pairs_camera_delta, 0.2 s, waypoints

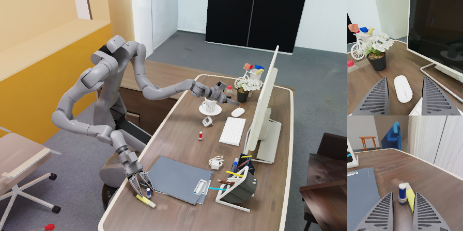R -139 390 1559, 53 79 -32, -80 34 -49, 54. L 416 -102 2111, 78 19 59, 44 51 -74, 89. Camera 1240, 0 -83 -56

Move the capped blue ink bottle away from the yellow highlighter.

R: position x=+6 y=+2 z=-4 rotation rx=-0.5 ry=+0.4 rz=-0.9 grip=+1 | L: position x=+0 y=+0 z=+0 rotation rx=+0.1 ry=+0.0 rz=+0.0 grip=+1
